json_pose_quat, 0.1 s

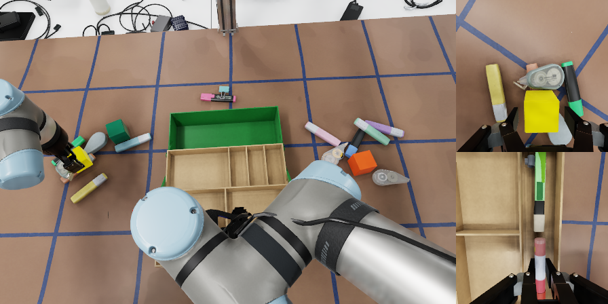R 248 53 170, 0 1 -100, -100 -4 0, 17. L 511 435 61, 6 8 -99, 81 58 9, 68. Camera 183 -30 793, 41 4 -91, -1 -100 -5
{"right": {"position": [0.248, 0.053, 0.170], "rotation": [0.002, -0.722, 0.692, 0.001], "gripper": 0.017}, "left": {"position": [0.511, 0.435, 0.061], "rotation": [0.007, 0.455, 0.889, 0.050], "gripper": 0.068}}

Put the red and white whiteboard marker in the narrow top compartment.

{"right": {"position": [0.247, 0.052, 0.165], "rotation": [0.000, -0.722, 0.692, 0.001], "gripper": 0.000}, "left": {"position": [0.511, 0.437, 0.043], "rotation": [0.006, 0.454, 0.889, 0.050], "gripper": 0.069}}
